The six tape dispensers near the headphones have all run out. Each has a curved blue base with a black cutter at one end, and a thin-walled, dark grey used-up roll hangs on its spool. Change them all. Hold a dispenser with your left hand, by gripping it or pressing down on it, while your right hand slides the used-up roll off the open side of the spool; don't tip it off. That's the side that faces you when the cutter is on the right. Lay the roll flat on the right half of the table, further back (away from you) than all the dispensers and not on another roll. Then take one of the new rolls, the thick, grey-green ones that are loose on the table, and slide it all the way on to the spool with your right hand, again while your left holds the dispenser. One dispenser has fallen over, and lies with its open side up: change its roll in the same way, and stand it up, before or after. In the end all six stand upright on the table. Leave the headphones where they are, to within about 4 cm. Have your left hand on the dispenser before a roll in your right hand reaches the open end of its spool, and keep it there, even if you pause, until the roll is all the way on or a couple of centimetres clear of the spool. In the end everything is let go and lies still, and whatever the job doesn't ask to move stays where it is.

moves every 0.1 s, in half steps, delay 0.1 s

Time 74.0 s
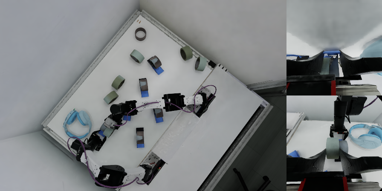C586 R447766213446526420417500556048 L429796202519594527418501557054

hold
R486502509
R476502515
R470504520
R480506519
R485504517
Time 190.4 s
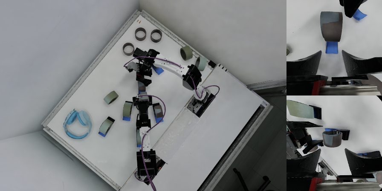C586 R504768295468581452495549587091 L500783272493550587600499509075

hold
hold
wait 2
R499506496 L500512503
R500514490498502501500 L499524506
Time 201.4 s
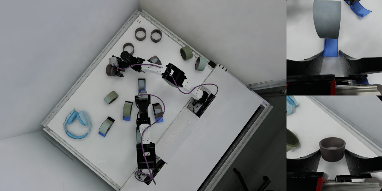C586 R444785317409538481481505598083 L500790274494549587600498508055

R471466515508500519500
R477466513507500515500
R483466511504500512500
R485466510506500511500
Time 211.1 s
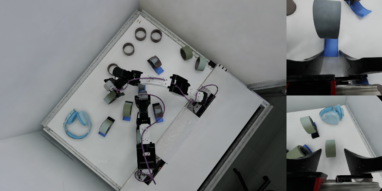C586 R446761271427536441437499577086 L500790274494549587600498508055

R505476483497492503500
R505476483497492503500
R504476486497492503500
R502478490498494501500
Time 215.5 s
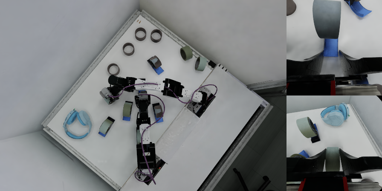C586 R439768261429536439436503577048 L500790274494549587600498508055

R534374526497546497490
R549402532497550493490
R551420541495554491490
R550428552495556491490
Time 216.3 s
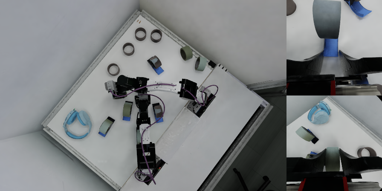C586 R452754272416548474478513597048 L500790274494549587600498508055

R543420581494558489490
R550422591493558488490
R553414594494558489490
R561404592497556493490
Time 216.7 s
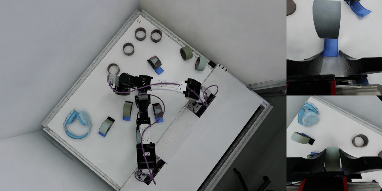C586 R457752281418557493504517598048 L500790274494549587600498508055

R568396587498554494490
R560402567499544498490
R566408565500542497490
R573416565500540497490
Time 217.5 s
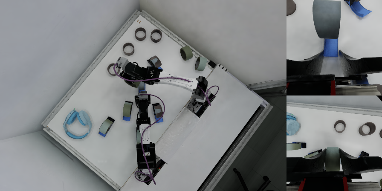C586 R475744300432570522545517588048 L500790274494549587600498508055

R592432554502542496490
R596440551501542494490
R589448544502538496490
R596460538501542494490
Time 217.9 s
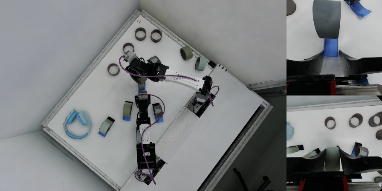C586 R486740307441574532561515578048 L500790274494549587600498508055

R602474533499544493490
R594484524499540493490
R596500517498542491490
R595510513498544491490
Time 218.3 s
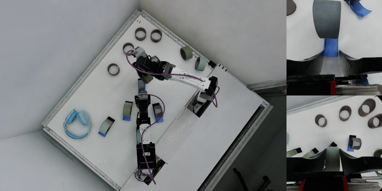C586 R498740311451578540574513566048 L500790274494549587600498508055

R587510509497540493490
R584518502498540494490
R580524497499542496490
R576530492501542494490
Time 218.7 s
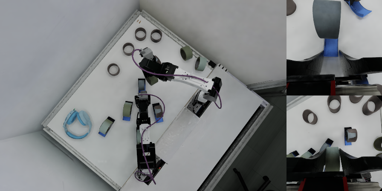C586 R509746310464583543585510552048 L500790274494549587600498508055

R567534487502542496490
R556540483503544497490
R549542478503542497490
R535542482503538497490
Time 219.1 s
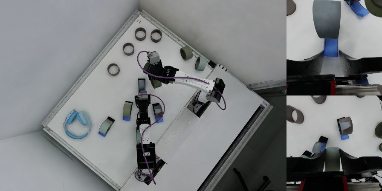C586 R518756307477586545594506535048 L500790274494549587600498508055

R521540491505536496490
R516546495505536493490
R513556494504534489490
R517550496504526489490
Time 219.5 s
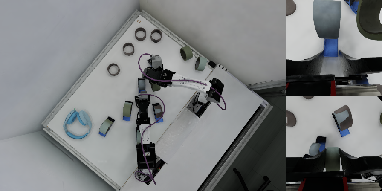C586 R520763303485587547598506520048 L500790274494549587600498508055

R512538498505526491490
R504524502508524494490
R497520505508524494490
R499510506508518494490
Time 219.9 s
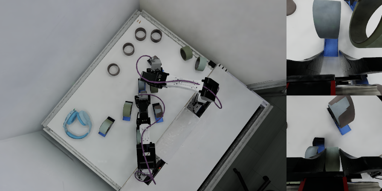C586 R519772302494588546600503508048 L500790274494549587600498508055

R495496509509512495490
R495486509510508497490
R492484509510504497490
R493488508509502495490
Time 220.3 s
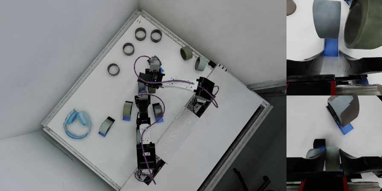C586 R517774301496588547600503503048 L500790274494549587600498508055

R496490508508502494490
R498488510508502494490
R502486509508500494490
R506486508508500494490
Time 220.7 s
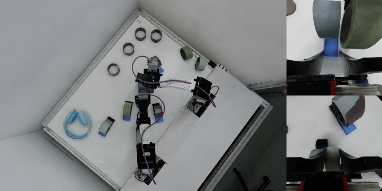C586 R514775301496588547600503502048 L500790274494549587600498508055

R511484507509500492490
R511484507509500492490
R512484508508500494490
R512484508508500494490
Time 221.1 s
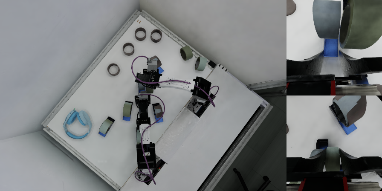C586 R514775301497588547600503502048 L500790274494549587600498508055

R512486508508500494490
R508488507506500495490
R505494503
R503496500
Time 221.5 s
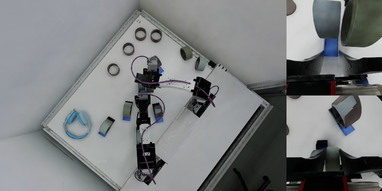C586 R514773302499587550600501502048 L500790274494549587600498508055

hold
hold
hold
hold
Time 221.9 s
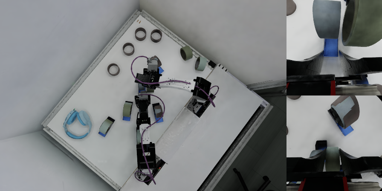C586 R515773303499586551600500502048 L500790274494549587600498508055

R490500500
R483500501
R478502502
R480506501
R483510501
R483508501
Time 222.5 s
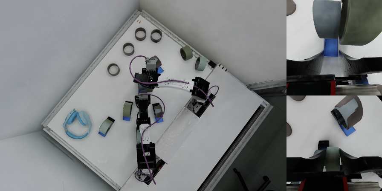C586 R512772303498586551600501502048 L500790274494549587600498508055

R486508501
R492508499
R499506498
R499506498
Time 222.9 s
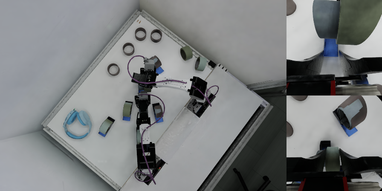C586 R510772303499586551600500502048 L500790274494549587600498508055

R499506498
R499506498
R499506498
R499504498
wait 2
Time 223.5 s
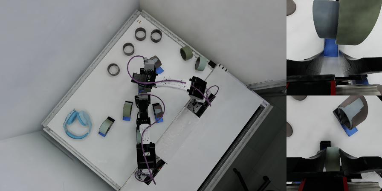C586 R510773303499586551600500502048 L500790274494549587600498508055

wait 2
R486502499498498501490
R473502499
R466504499
R476506496
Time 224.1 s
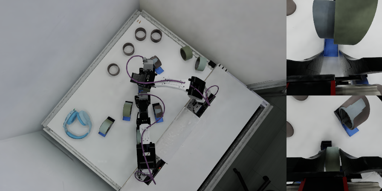C586 R507773303499586551600500502048 L500790274494549587600498508055

R483506495
R487504497
R483502498
R485504497
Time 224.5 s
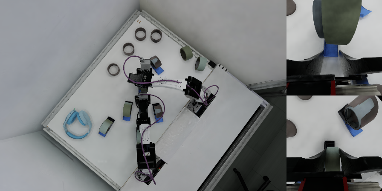C586 R504774303498586551600500503048 L500790274494549587600498508055

R485504497
R486504496
R492504496
R497502497
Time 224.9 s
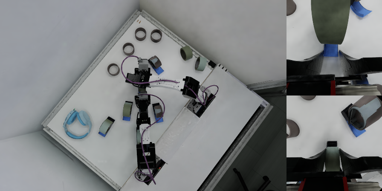C586 R501774303498586550600501503048 L500790274493549587600498508055

R500502497
hold
hold
R499454483501500507526 L500474497503500500517
R499410467503500513526 L501448494506500501517
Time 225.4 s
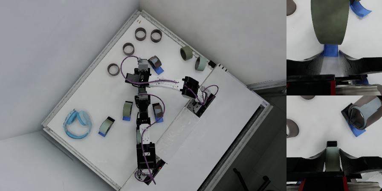C586 R501774303499586550600500503049 L500790274493549587600498508055

R501390453499490514540 L501422492508500501516
R510380448493480513521 L501402492511500501500
R519398454486472511514 L505400481508500501521
R523424458482464507500 L508412468503500500521
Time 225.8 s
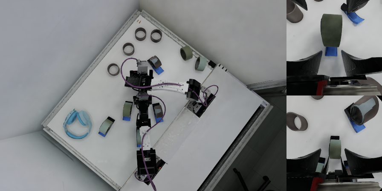C586 R498762297491586550600507507090 L500779274493545589600498508073

R521454462481464502500 L508438462497500500515
R521474465482462499500 L518444455492498499500
R522488467482462499500 L527450450487496497500
R523492468482462499500 L533450445486494496500
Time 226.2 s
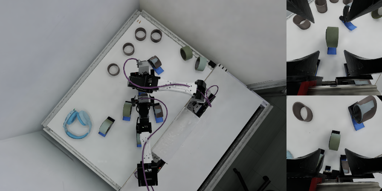C586 R500754292483589542597509521091 L501766271493542590600499509091

R519490472481460505500 L539446440487490493500
R514486476482460509500 L539444437488488492500
R512488480482460509500 L538450436488486492500
R512486477483460511500 L539462430488484492500
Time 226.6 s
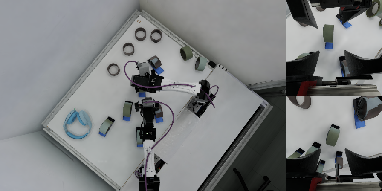C586 R504755288479593531593510536091 L507756262492547588599498510091

R512486477483458511500 L539472424488484492500
R514486476483458511500 L540482422489484493500
R515482477483458511500 L539500414489484493500
R517482476483458511500 L537518409488484494500
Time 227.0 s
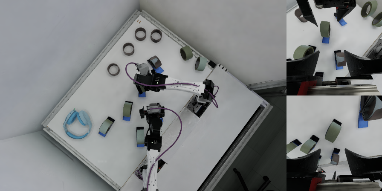C586 R506754285473594520586514549091 L515749252490549587599495514091

R518484475483458511500 L534530408486486496500
R521484472482458512500 L533540414487488497500
R521484472482458512500 L531546418492490499500
R523484474483458514500 L530552422492490499500
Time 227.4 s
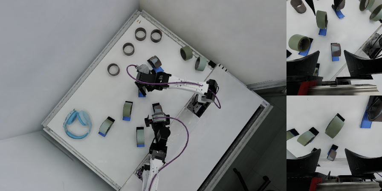C586 R510753282470595508577519561091 L522750240490552585599494516091

R523486471483458514500 L526566430494492499500
R526488469483458514500 L523570440497492500500
R524490470483458514500 L521578447498494501500
R529494463480454514500 L518576462500494500500
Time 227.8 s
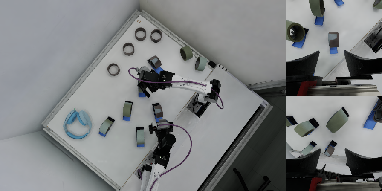C586 R513752278468595497565524572091 L528760228490556582599496515091

R534498459476448515500 L517570476503494500500
R541504452474444516500 L513570484503492500500
R542506448471442515500 L516576485501494502500
R543510442473442517500 L512584493501490502500
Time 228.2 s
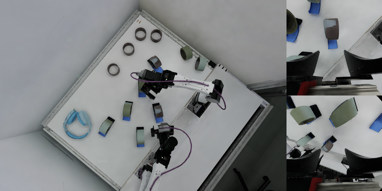C586 R518754274469593482550532581091 L531772221490558581599498514091

R540512442471440518500 L510584502505486503500
R542518438470440520500 L505556509508486501500
R539520437470442520500 L503524513510488500500
R535530438470444517500 L499498514512490496500
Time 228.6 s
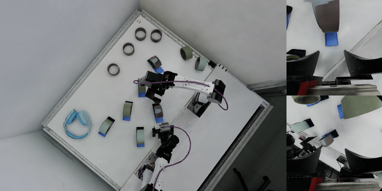C586 R525758267474590464528543586091 L533785219486561578599502516091

R526534443471450515500 L499492514510492497500
R518534449473456514500 L496496508506492498500
R511534450473460514500 L495500504504494499500
R509534454474462513500 L494502502503494500500
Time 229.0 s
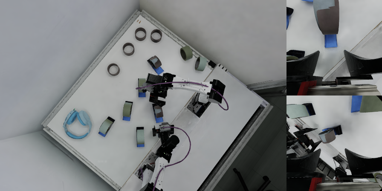C586 R529762261480585452510551586091 L533784221486558580598499518091

R506528457474466513500 L496504501
R506520459476470515500 L497506497
R504512466479478512500 L499508496
R503512469480482511500 L499506496
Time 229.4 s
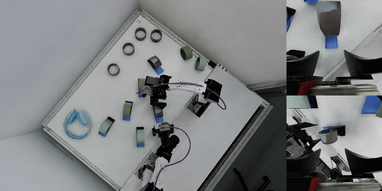C586 R530767257486582444498556583091 L533784221484556581598499521091

R502512470479482509500 L500504497
R503516469479482509500 L500504497
R505516468478480508500
R505512471479484509500
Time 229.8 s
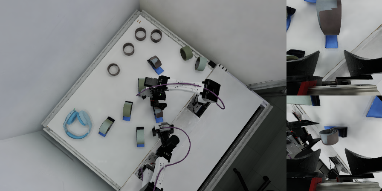C586 R530768255488580441491558581091 L532784221484557581598499521091

R503506475481488508500
R502502477483492508500
R504502479484494505500
R505502481485494504500
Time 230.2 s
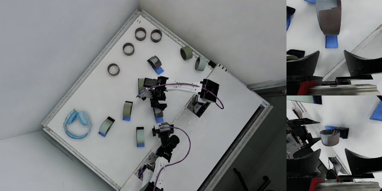C586 R530769254489578439487560579091 L533784221484557581598499520091

R505502481485496504500
R505500483487496503500
R501498486490498503500
R498496491494498502500
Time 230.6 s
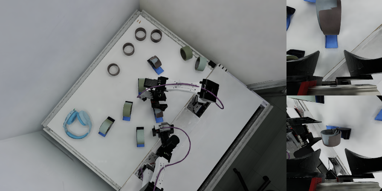C586 R531770252489575435485563576091 L533784221484557581598499520091

R499498496
hold
hold
hold
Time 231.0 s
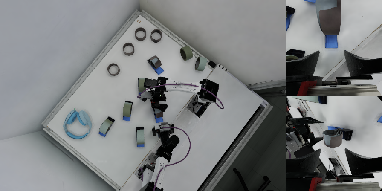C586 R531769251489574433484565574091 L533784221484557581598499520091

hold
R499508496 L498504510
R498514491 L496510521
R496520485 L495516529
R497522484 L498512535
R496518488 L501500536507502497500
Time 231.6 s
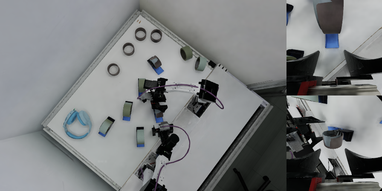C586 R531771250490574433483565574091 L532788221482559579598502521091

R495510494 L506492536509504495500
R494504499 L509490536509504495500
R496502501 L505494535506504495500
L505496535506502495500
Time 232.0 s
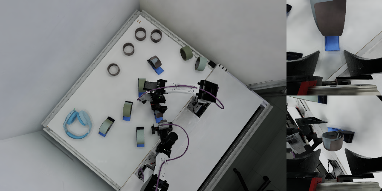C586 R530773248490574433482565574091 L531790224482559579598502521091

L506494536506504495500
L507492538509504495500
L508488532507504497500
L509488526506504498500
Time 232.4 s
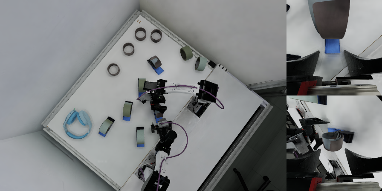C586 R530773248489574433484565574091 L531792226482558579598501522091

L506488521503504497500
L505488519
L505488519
L505488519
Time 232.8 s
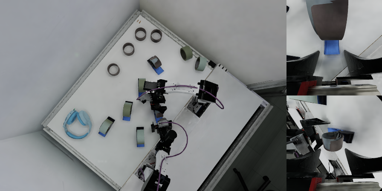C586 R530773248489574433484565574091 L531792227482558580598501521091

L505488516503502497480
L503492510503502497480
L504496505502502499485
L501496502
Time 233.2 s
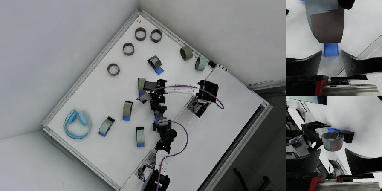C586 R530773248489574433484565574091 L531791229484557580598500520072

hold
hold
hold
L500498500502500499460
L500498500502500499460
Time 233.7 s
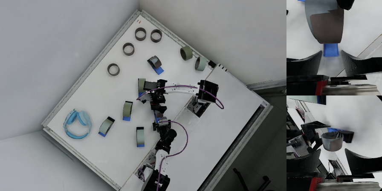C586 R530773249489574434484565575091 L531791229484557580598500520066

L500498500502500499470
L500498500502498499477
L498498501502498499477
L498498501502498499477
